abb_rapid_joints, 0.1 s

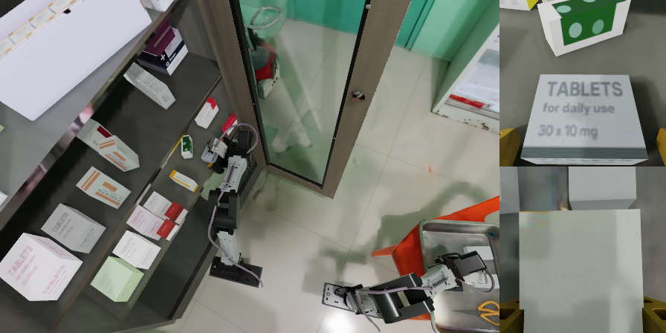R joints -58 91 52 -24 11 21, 166 -549 54, 8 -46 -88, -99 -15 0, 58. L joints 5 118 91 -42 -58 -67, 436 407 136, 11 87 -49, 99 -13 1, 93. Camera -14 -2 1273, 34 20 -92, 23 -97 -13
T_ROB_R: MoveAbsJ [-57.8,91.4,51.7,-24.2,10.9,21.0], vmax, fine, tool0;
T_ROB_R: g_MoveTo 57.5;
T_ROB_L: MoveAbsJ [4.6,118.4,91.4,-42.4,-58.0,-66.7], vmax, fine, tool0;
T_ROB_L: g_MoveTo 93.1;

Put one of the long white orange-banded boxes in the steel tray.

T_ROB_R: MoveAbsJ [-57.5,92.4,51.1,-23.8,10.8,20.7], vmax, fine, tool0;
T_ROB_R: g_MoveTo 22.7;
T_ROB_L: MoveAbsJ [5.5,120.1,90.8,-42.1,-58.8,-65.2], vmax, fine, tool0;
T_ROB_L: g_MoveTo 89.5;
